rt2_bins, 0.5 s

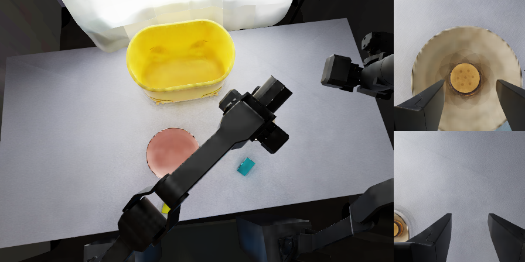R 375 -387 222, 23 -9 -97, -35 -94 1, 33. L 356 -186 88, 27 -34 -90, -77 -64 1, 46. Camera 157 -4 757, 27 -3 -96, -10 -99 0

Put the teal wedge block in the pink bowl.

0 128 128 128 128 128 128 157 96 135 157 139 146 136 102
